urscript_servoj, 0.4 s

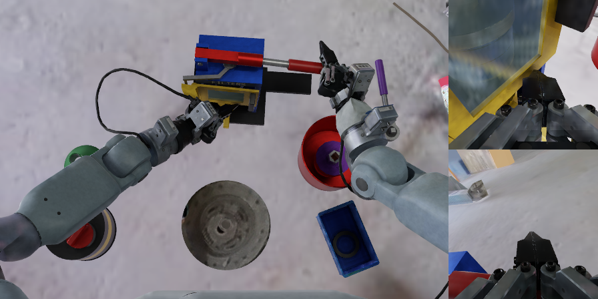R joints -42 39 -39 94 70 27 20, 552 -174 264, 93 27 -25, 18 -93 -33, 0. L joints 40 -54 40 -72 -36 -10 11, 464 0 118, 50 -74 -46, -83 -56 1, 0. Camera 127 26 1329, 19 0 -98, 0 -100 0
servoj([-0.7302, 0.6825, -0.6758, 1.6360, 1.2149, 0.4711, 0.3501]) # right
rq_move(255) # right
servoj([0.6968, -0.9364, 0.6960, -1.2528, -0.6364, -0.1817, 0.1913]) # left
rq_move(255) # left

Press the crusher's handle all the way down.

servoj([-0.5842, 0.5954, -0.7096, 1.9662, 1.0767, -0.0226, 0.7936]) # right
servoj([0.6889, -0.9357, 0.6889, -1.2507, -0.6368, -0.1808, 0.1851]) # left
